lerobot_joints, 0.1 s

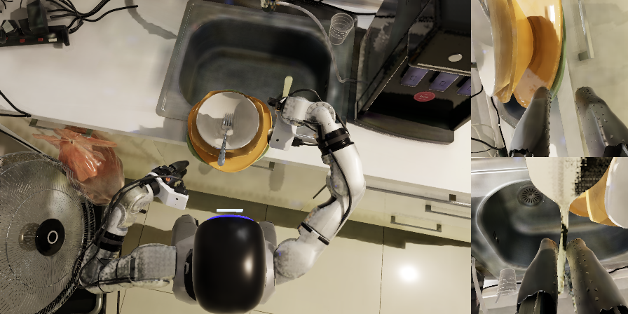R joints -102 -56 82 30 -12 -50 70, 375 -141 143, 42 6 -90, 20 97 16, 6. L joints 10 48 1 -36 26 -14 -50, 252 113 56, 58 -61 -55, -49 28 -83, 22. Camera -27 -15 950, 33 -1 -94, 0 -100 1
{"right_j1.pos": -101.7, "right_j2.pos": -56.2, "right_j3.pos": 81.6, "right_j4.pos": 30.4, "right_j5.pos": -12.5, "right_j6.pos": -50.3, "right_j7.pos": 69.6, "right_grip.pos": 7, "left_j1.pos": 9.7, "left_j2.pos": 48.1, "left_j3.pos": 1.0, "left_j4.pos": -36.2, "left_j5.pos": 25.9, "left_j6.pos": -14.1, "left_j7.pos": -50.1, "left_grip.pos": 28}

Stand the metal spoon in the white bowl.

{"right_j1.pos": -102.0, "right_j2.pos": -54.5, "right_j3.pos": 81.6, "right_j4.pos": 31.1, "right_j5.pos": -13.2, "right_j6.pos": -49.8, "right_j7.pos": 69.3, "right_grip.pos": 0, "left_j1.pos": 9.6, "left_j2.pos": 48.0, "left_j3.pos": 0.8, "left_j4.pos": -36.2, "left_j5.pos": 26.3, "left_j6.pos": -13.9, "left_j7.pos": -50.1, "left_grip.pos": 29}
